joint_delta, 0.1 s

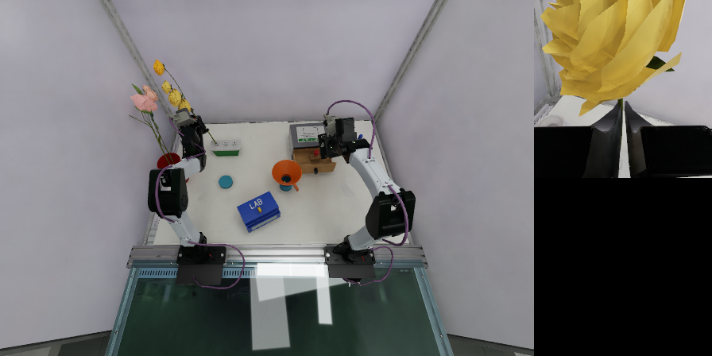R joints 9 89 76 -33 -4 -4, 403 -230 187, 67 18 -72, -26 97 0, 49. L joints 1 104 61 52 -11 -16, 549 336 260, 97 20 14, 15 -94 30, 5. Camera -170 0 962, 50 3 -87, 0 -100 -3

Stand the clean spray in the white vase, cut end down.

R500500500500500500501 L496442546408488513495
